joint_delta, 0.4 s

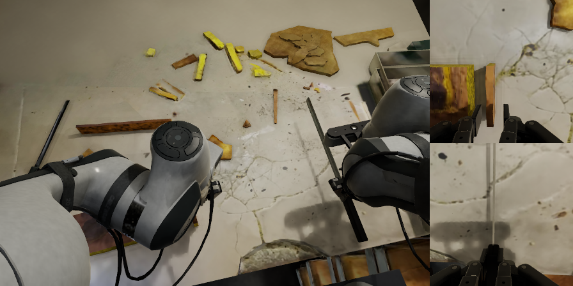R joints -2 -21 -3 -169 -3 135 -5, 264 -331 98, -20 0 -98, 4 -100 -1, 17. L joints -18 -2 -22 -153 -1 151 -43, 319 41 84, 0 1 -100, 7 -100 -1, 32. Camera 147 21 772, 43 -8 -90, -19 -98 0

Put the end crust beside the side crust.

R500501500501500500500483 L502507501507503499499499
